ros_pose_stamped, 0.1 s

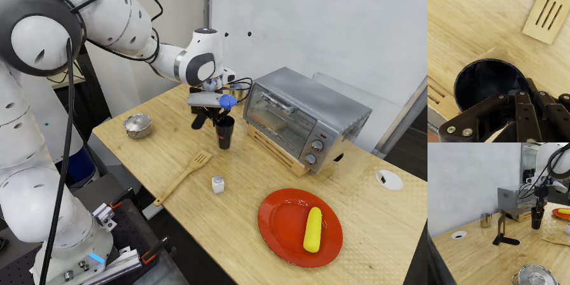R 565 44 135, 4 -8 -100, -58 81 -9, 5. Camera 107 -468 732, 46 53 -71, 75 -66 0
pose: {position: {x: 0.5653, y: 0.0444, z: 0.1354}, orientation: {x: -0.308, y: 0.950, z: -0.045, w: 0.009}}
gripper: {position: 0.0051}

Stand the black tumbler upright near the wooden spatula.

pose: {position: {x: 0.5713, y: 0.0485, z: 0.1203}, orientation: {x: -0.312, y: 0.950, z: -0.032, w: 0.008}}
gripper: {position: 0.0002}
